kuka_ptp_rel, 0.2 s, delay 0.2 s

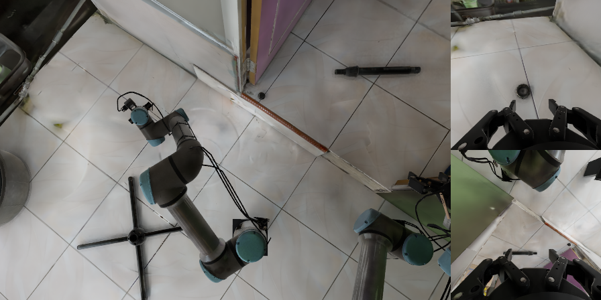R joints 59 -146 115 -85 -75 -27, 262 -229 590, 48 0 -88, 1 100 1, 87. L joints 122 -29 76 -165 -84 -190, 635 894 74, 34 33 -88, 69 -72 0, 78. Camera 196 344 1480, 16 6 -99, 1 -100 -6

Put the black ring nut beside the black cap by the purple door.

L: PTP_REL {A1 -0.02, A2 -0.03, A3 0.11, A4 -0.08, A5 0.01, A6 -0.02}
L: GRIP(77.8)
